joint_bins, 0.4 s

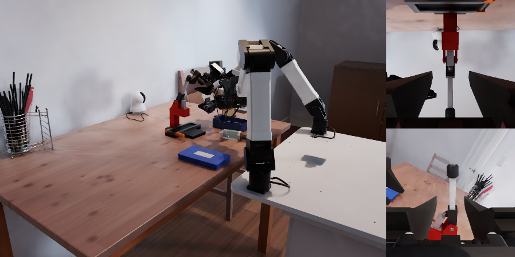R joints 11 129 88 34 -74 -36, 482 -39 207, 8 100 0, 87 -7 48, 44. L joints -52 104 53 31 -45 -15, 385 15 145, 96 -8 -28, 9 100 0, 47. Camera -343 1109 502, 55 -77 -33, -81 -58 1

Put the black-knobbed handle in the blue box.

133 131 132 129 133 130 131 128 128 128 128 128 128 139
